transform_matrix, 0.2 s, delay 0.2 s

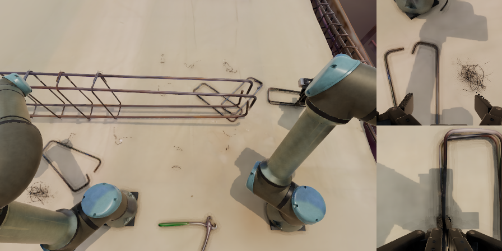R 548 -526 19, 3 15 -99, 99 -14 1, 6. L 174 698 172, -29 -26 -92, -77 64 6, 87. Camera -125 33 956, 49 3 -87, 2 -100 -2
right matrix: 0.140 0.990 0.035 0.548 0.978 -0.144 0.151 -0.526 0.155 0.013 -0.988 0.019; gripper: 0.006
left matrix: -0.572 -0.766 -0.292 0.174 -0.722 0.640 -0.263 0.698 0.388 0.060 -0.920 0.172; gripper: 0.087

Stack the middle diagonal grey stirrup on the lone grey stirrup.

right matrix: 0.140 0.990 0.034 0.547 0.977 -0.144 0.157 -0.526 0.160 0.011 -0.987 0.019; gripper: 0.026
